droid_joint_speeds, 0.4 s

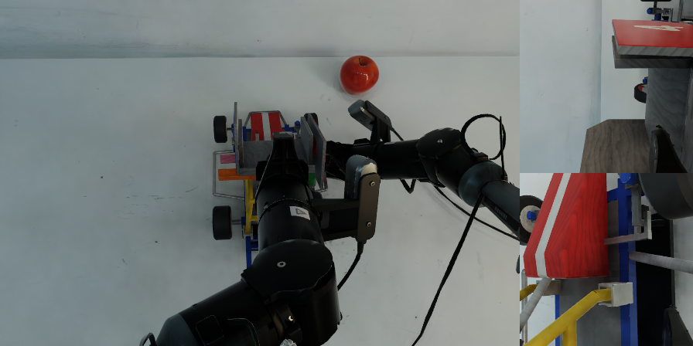R joints 8 128 -90 66 42 -33, 503 -85 58, 35 67 -66, 4 -71 -70, 22. L joints -58 103 -89 58 60 6, 371 -3 247, 83 3 -56, -56 -2 -83, 26. Camera 97 23 684, 53 0 -85, -1 -100 0

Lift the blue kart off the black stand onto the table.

[-0.01, -0.02, 0.01, -0.01, 0.01, 0.00, 0.78, -0.09, -0.09, 0.00, -0.03, 0.11, 0.01, 0.73]
